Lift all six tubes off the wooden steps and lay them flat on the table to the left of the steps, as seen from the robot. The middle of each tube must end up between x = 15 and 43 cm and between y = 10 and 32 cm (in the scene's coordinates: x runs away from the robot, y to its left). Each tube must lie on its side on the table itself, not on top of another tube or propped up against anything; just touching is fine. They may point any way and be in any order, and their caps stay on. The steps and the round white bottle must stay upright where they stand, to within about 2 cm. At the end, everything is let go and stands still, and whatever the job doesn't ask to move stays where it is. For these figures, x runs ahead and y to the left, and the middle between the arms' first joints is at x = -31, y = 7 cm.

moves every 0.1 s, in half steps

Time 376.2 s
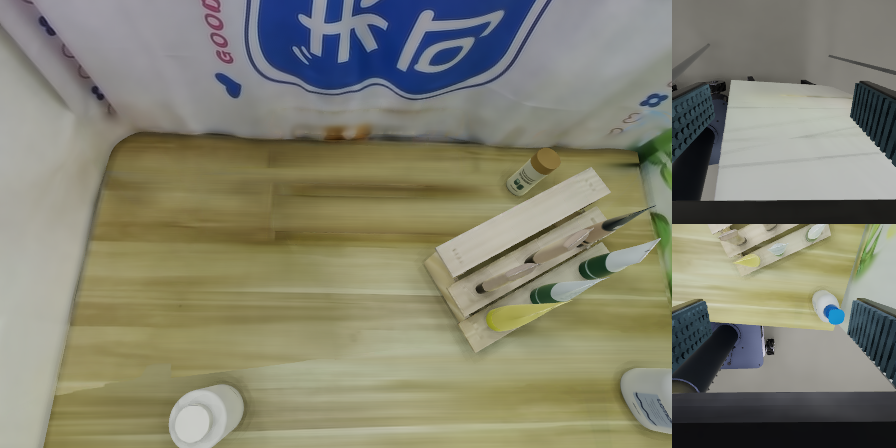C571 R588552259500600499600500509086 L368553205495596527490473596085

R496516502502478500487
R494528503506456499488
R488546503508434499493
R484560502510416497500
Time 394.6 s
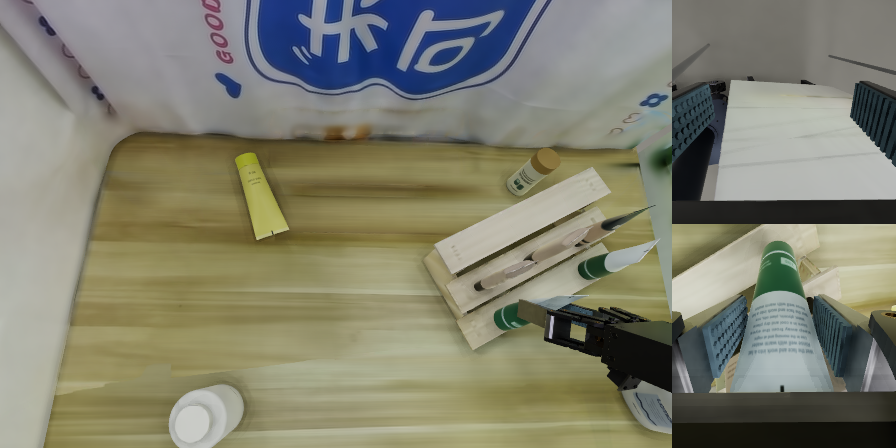C571 R566636266465586536407463498045 L368553205495596527490473596085

R377522448455552559500
R372528456451554557500
R369528463450552555500
R366528475450550551500
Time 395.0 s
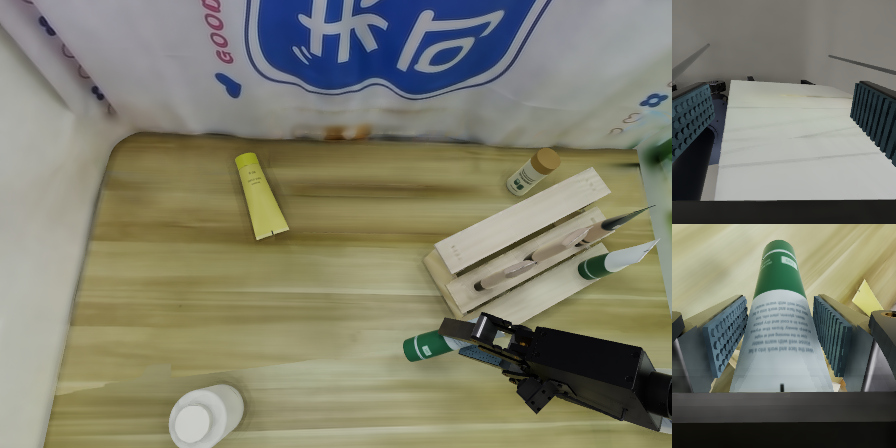C571 R538641258442577525440438551045 L368553205495596527490473596085

R367530483450548549500
R362528493451546545500
R365528501449544541500
R366530507449540539500
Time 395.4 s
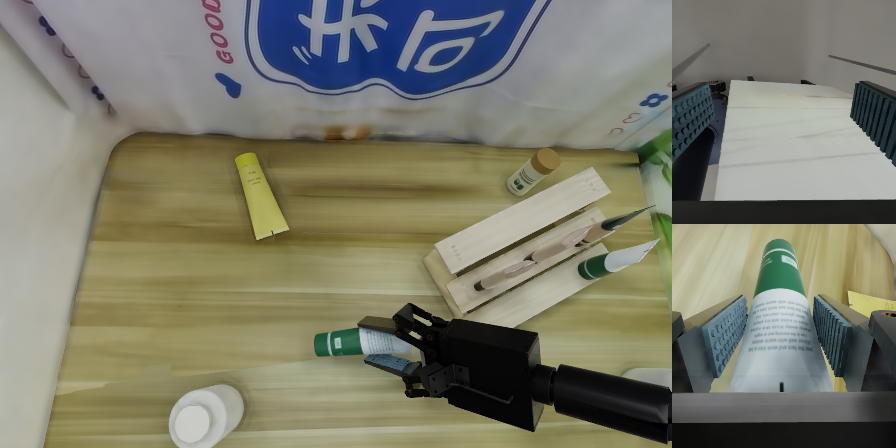C571 R510647258426564522484452586045 L368553205495596527490473596085

R362528509446538536500
R368532510448534533500
R374536512450532531500
R402546511459524524500
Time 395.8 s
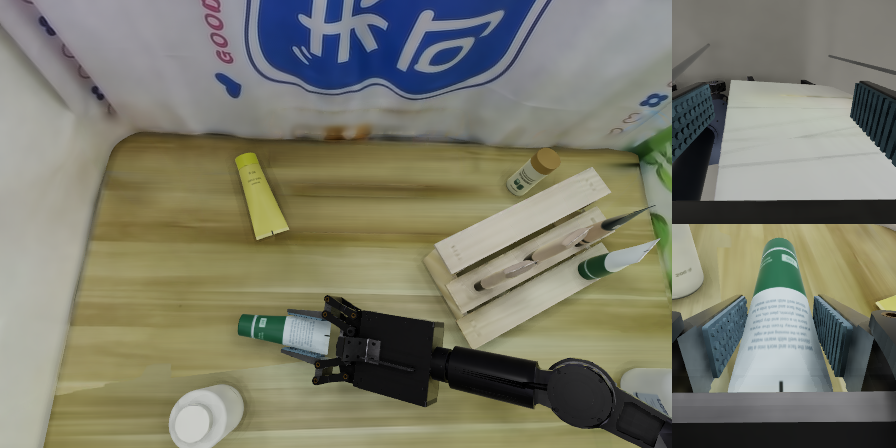C571 R484655262418553520515487598045 L368553205495596527490473596085

R425550506470516517500
R454542499483510510500
R480538500491504505500
R494520499
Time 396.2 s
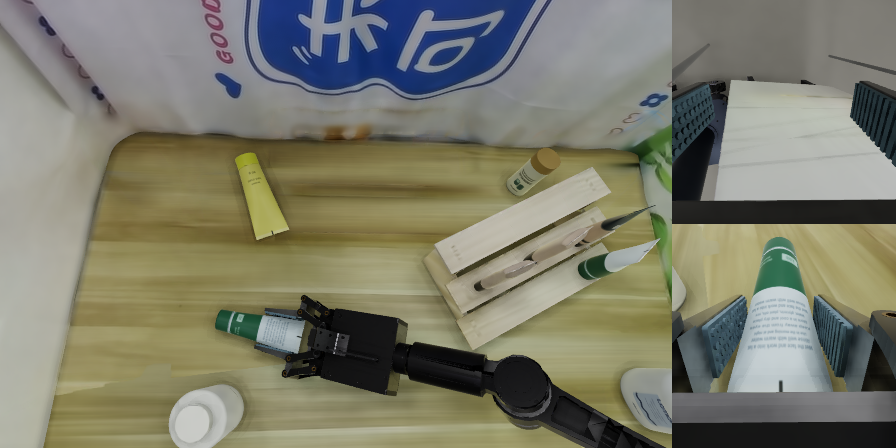C571 R476664263416550519522500598045 L368553205495596527490473596085

R498504500
hold
hold
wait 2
R502500502500500500514
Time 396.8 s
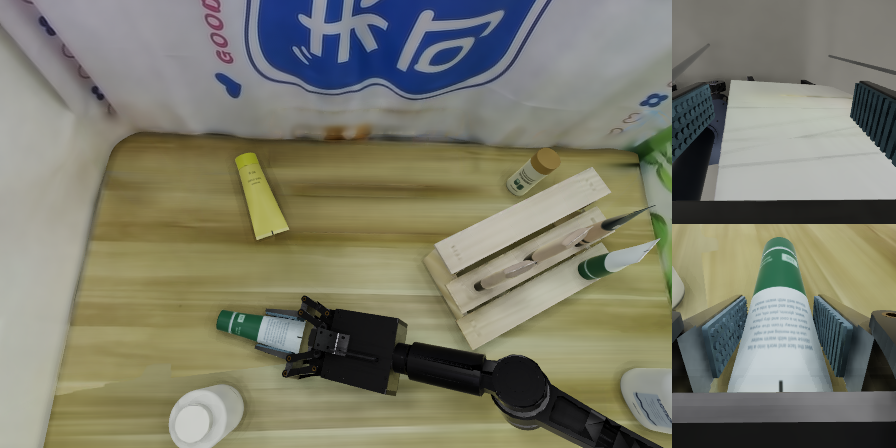C571 R476664262416550519522500597046 L368553205495596527490473596085

R500500500500500500511
R512476499504500498508
R524450501508498497500
R559430509521492490500
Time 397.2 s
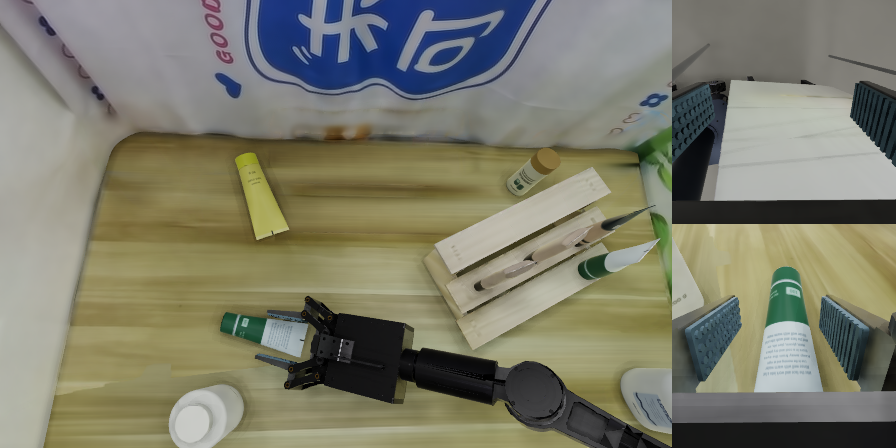C571 R477659260415550519521499598055 L368553205495596527490473596085

R583418509532488485500
R599420511538484482500
R611426516543482479500
R613430514543482477500
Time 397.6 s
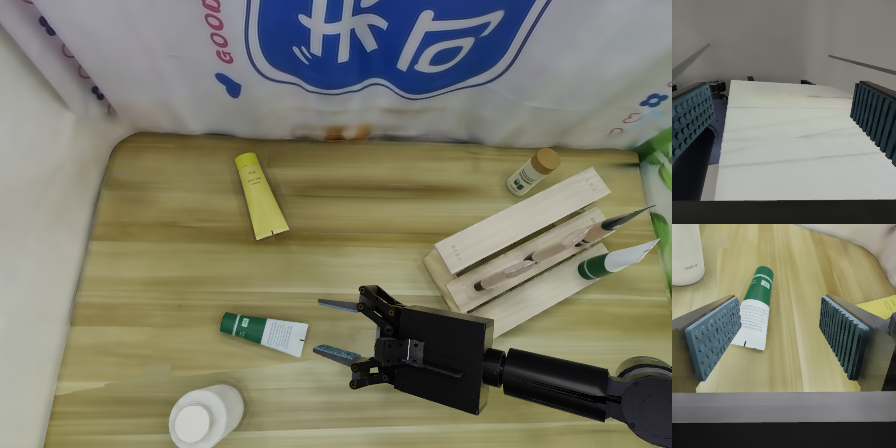C571 R500640263421556525506467594055 L368553205495596527490473596085

R620438521543482475500
R622442523543480471500
R621440519544480469500
R623444520542478466500
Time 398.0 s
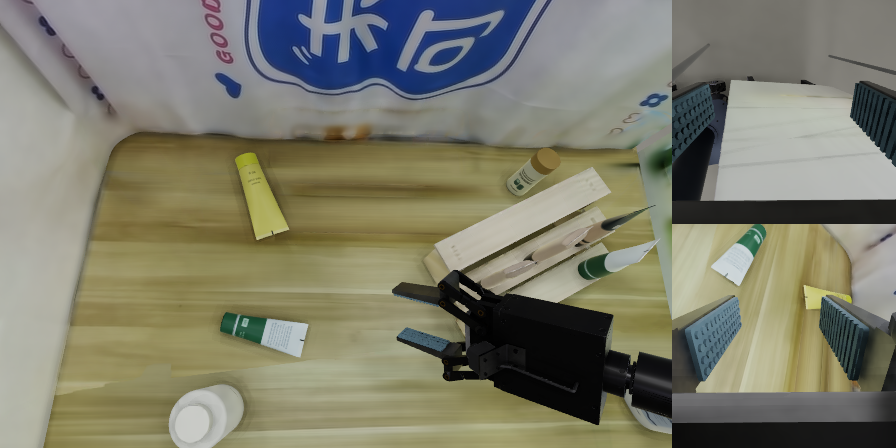C571 R525627266429563531480439577055 L368553205495596527490473596085

R626448522540476462500
R628458526539474458500
R630464526537472454500
R632476527536470450500
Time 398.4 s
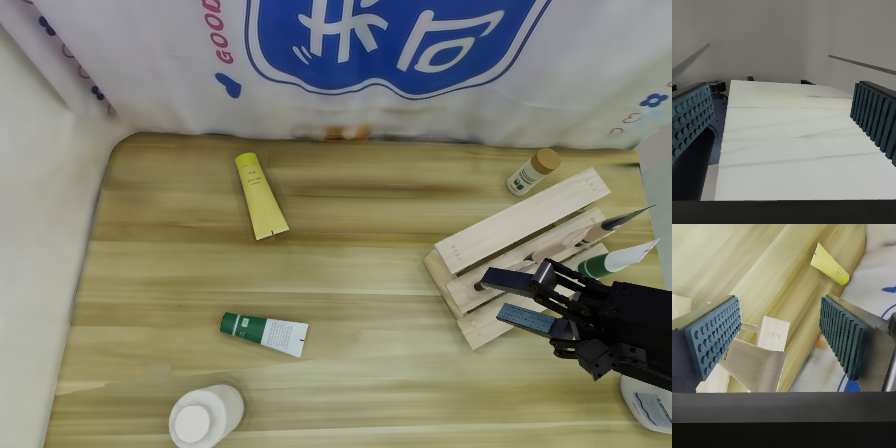C571 R552619271444574537444433549055 L368553205495596527490473596085

R632486527534468447500
R630496526528466447500
R630506526524464444500
R630514526520464442500
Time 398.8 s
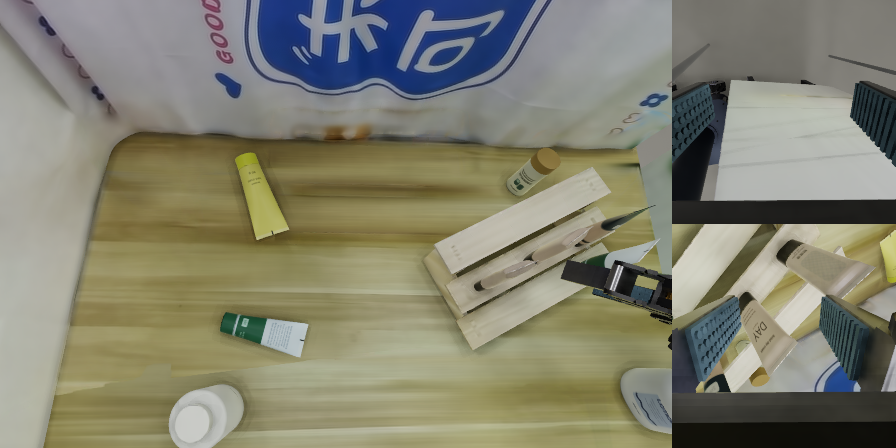C571 R579620275467585541411457515055 L368553205495596527490473596085

R626520524518466444500
R606522522513470451500
R591522518507474456500
R571520514504478466500
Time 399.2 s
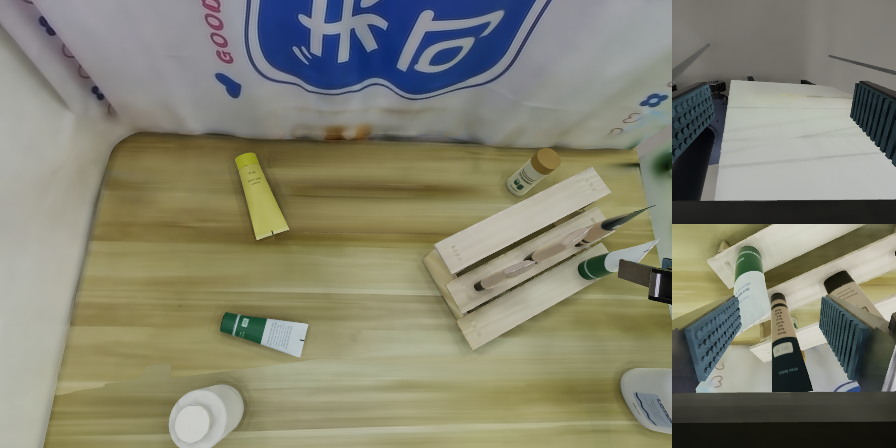C571 R601624280488589544401491491055 L368553205495596527490473596085

R549516509503484476500
R526508505501494488500
R506500503
hold
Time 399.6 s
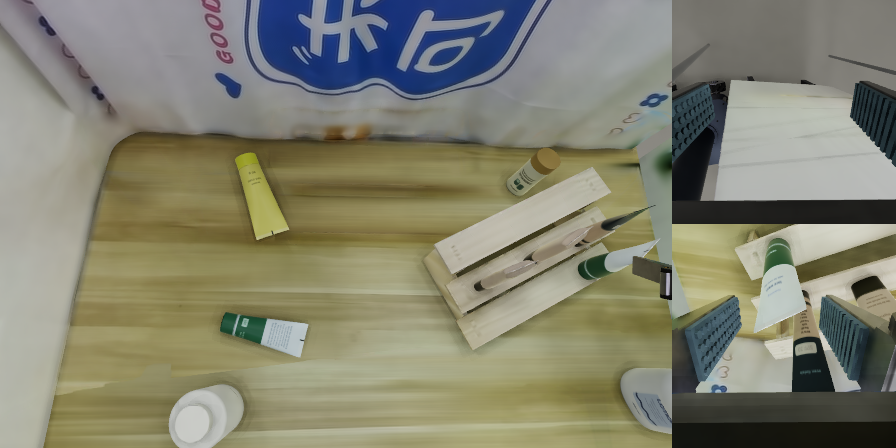C571 R606625281493589545401499486055 L368553205495596527490473596085

hold
hold
hold
hold
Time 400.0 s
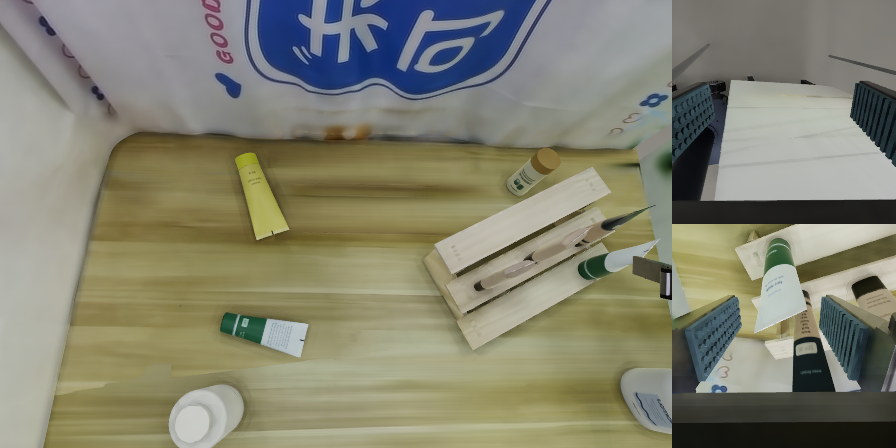C571 R606625281493589545401499486055 L368553205495596527490473596085

hold
hold
hold
hold
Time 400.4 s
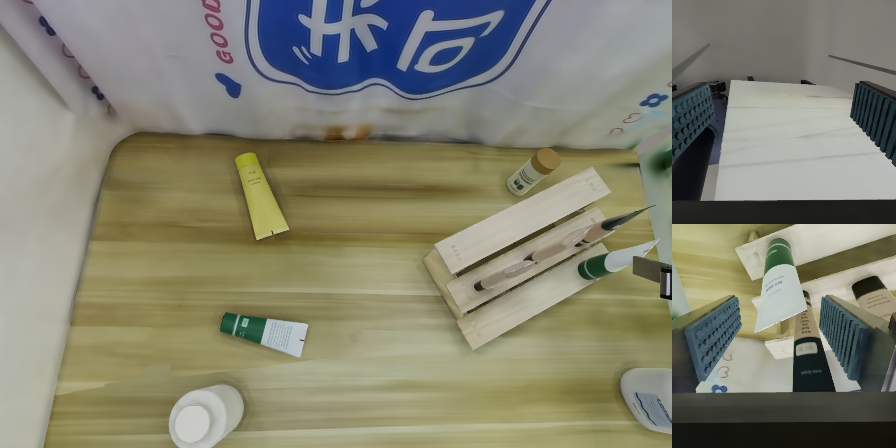C571 R606625281493589545401499486055 L368553205495596527490473596085

hold
hold
hold
hold
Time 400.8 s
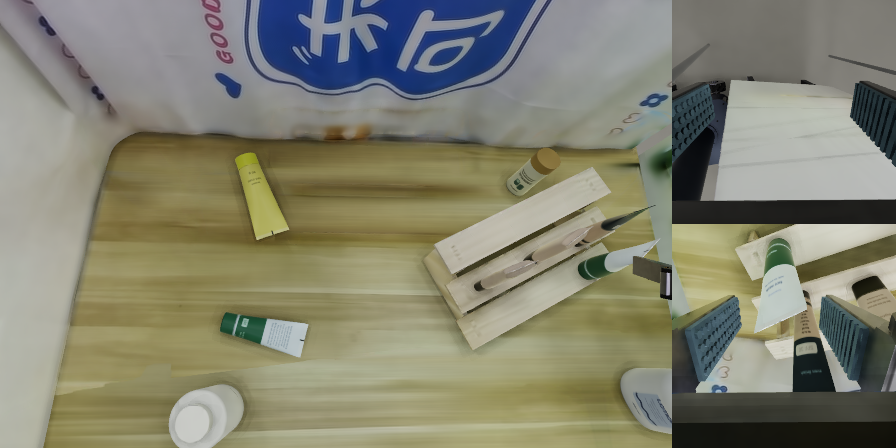C571 R606625281493589545401499486055 L368553205495596527490473596085

hold
hold
hold
hold
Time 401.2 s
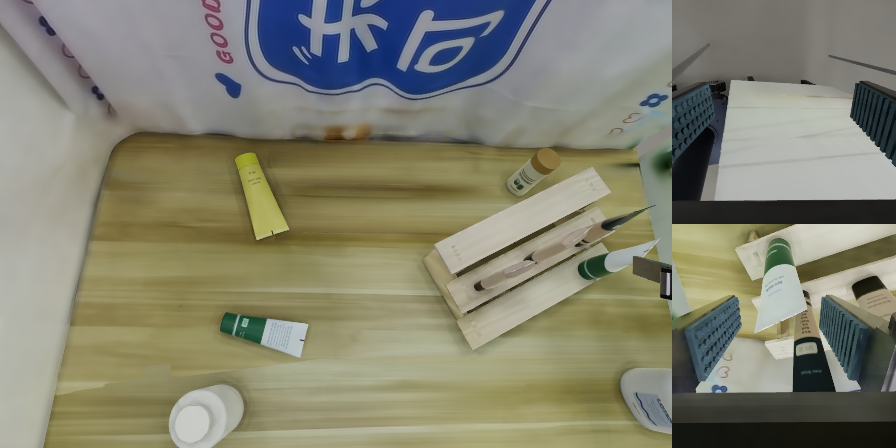C571 R606625281493589545401499486055 L368553205495596527490473596085

hold
hold
hold
hold
